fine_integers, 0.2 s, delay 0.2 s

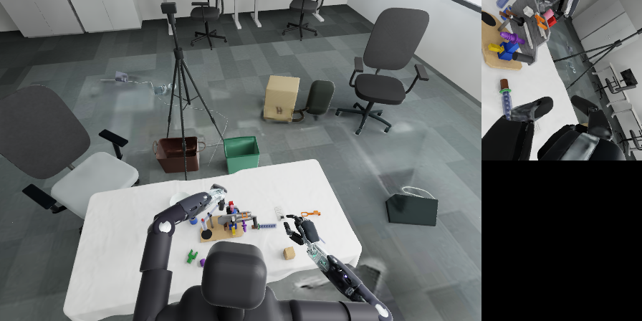R 363 -249 239, 74 60 -30, 54 -28 79, 23, tips 17 18 127, 21 72 146, 6 38 86, -11 34 83, -29 33 81. L 489 45 183, 0 26 -97, 100 -2 -1, 23, tips -34 12 128, -33 67 144, -11 34 84, 6 36 82, 22 39 80. Camera -67 -34 1186, 63 -3 -78, -5 -100 0
36262,-24876,23907,16203,17682,17440,2331,1672,1802,12723,2089,7181,14640,583,3839,8628,-1130,3433,8281,-2859,3268,8083,48944,4531,18334,-21043,-20565,-2667,2277,-3445,1158,12846,-3285,6746,14435,-1150,3440,8439,608,3619,8227,2195,3854,7958

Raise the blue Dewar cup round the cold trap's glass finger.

36272,-24872,23913,16204,17673,17451,3011,1672,1812,12723,2089,7172,14639,583,3839,8627,-1130,3433,8281,-2859,3268,8083,48963,4257,20130,-21041,-20559,-2661,3119,-3446,1135,12846,-3268,6686,14425,-1150,3440,8439,608,3619,8227,2195,3854,7958
